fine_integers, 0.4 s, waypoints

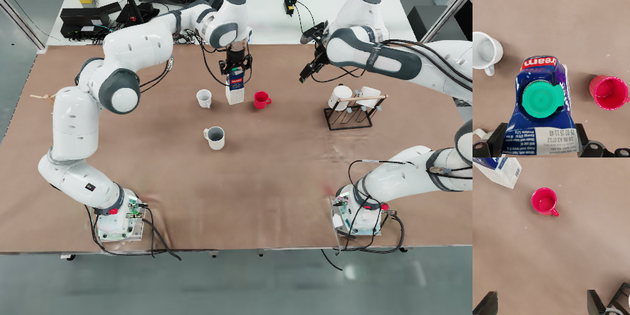R 422 -286 352, 9 19 -98, 66 -75 -8, 85. L 514 4 255, -1 -1 -100, 29 -96 1, 66. Camera -280 28 1127, 41 -2 -91, -2 -100 1
42217,-28565,35171,-28000,-10402,-2335,8530,51360,356,25477,30979,4562,-245,6617

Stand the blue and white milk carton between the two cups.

42231,-28552,35200,-27998,-10404,-2344,8540,53011,-43,18565,31099,4589,-19,6641
